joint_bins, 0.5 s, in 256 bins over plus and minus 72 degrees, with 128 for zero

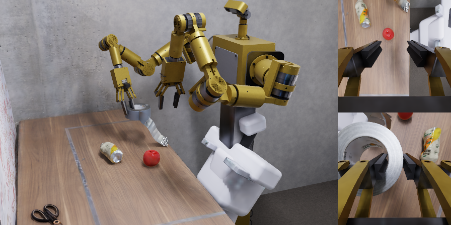R joints -29 85 101 -65 21 129 -90, 487 -145 179, -12 41 -91, 95 32 2, 30. L joints -13 68 -40 -80 -100 118 8, 413 224 321, 0 -33 -94, -100 2 -1, 53. Camera 933 1681 856, -32 -88 -34, -94 34 0

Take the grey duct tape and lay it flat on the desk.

120 110 127 141 135 122 96 0 132 116 120 129 129 133 139 151
